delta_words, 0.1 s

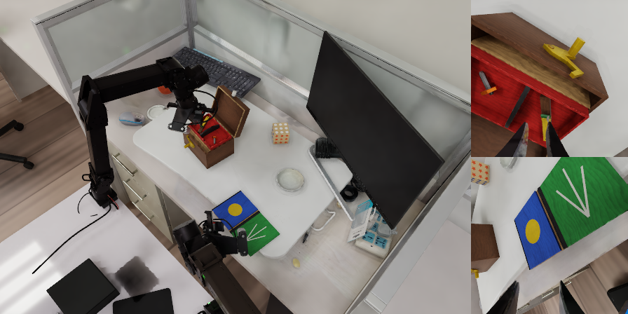R -39 982 476, 31 63 71, 7 73 -68, 36. L -126 933 862, 22 97 4, -91 19 37, 19. Camera 1063, 0 79 61, 100 0 0

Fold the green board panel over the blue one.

R right 22 up 28 near 57 tipaway 2 cw 8 tipleft 4 close 1 L right 0 close 1
